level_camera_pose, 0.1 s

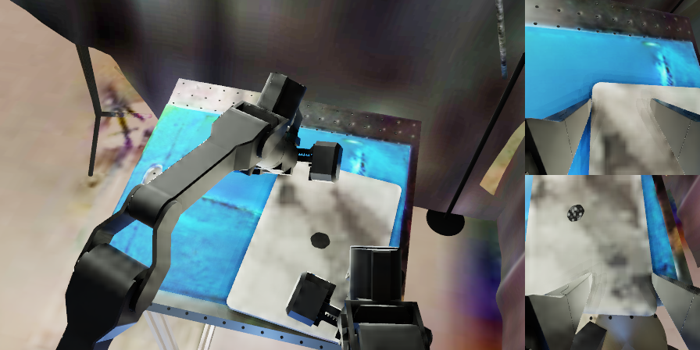R 117 730 307, -1 85 53, 90 24 -36, 70. L 54 726 573, 37 83 43, 92 -24 -32, 70. Camera 762, -1 79 61, 100 1 0
R529683327499585553590524464070 L513682393537583543592476468070

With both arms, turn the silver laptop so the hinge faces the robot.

R521682325508584554582525449069 L520682392546579540584477451069
